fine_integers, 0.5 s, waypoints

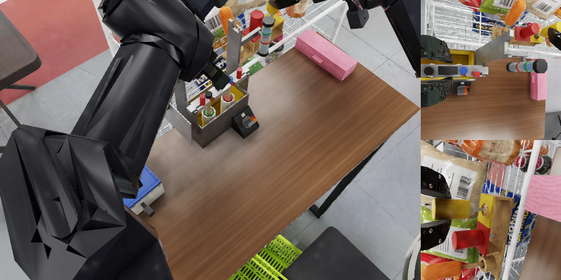R 658 -318 147, 74 22 -64, -29 96 0, 34. L 524 -3 202, 0 -48 -88, -100 -2 1, 25. Camera 178 310 774, 38 -31 -87, -65 -76 -1
65816,-31752,14724,-3338,22408,1517,3376,52428,-305,20176,19557,-19211,4918,2528

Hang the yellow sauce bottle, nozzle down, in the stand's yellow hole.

65737,-31678,11979,-3330,22561,1510,0,52335,-290,20226,19448,-19291,5058,2552
